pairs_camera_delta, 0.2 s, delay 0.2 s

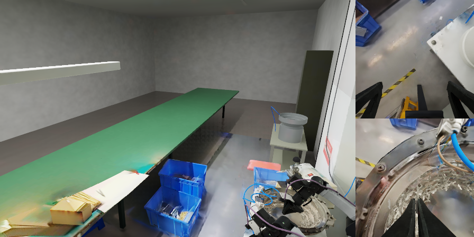R 600 526 1251, -53 78 32, 8 -33 94, 3. L 376 622 1096, -22 70 68, 90 -12 42, 90. Camera 990, 0 -95 -30

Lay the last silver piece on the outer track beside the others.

R: position x=-22 y=+28 z=-23 rotation rx=-1.4 ry=-6.1 rz=-4.8 grip=-3 | L: position x=+0 y=+0 z=+0
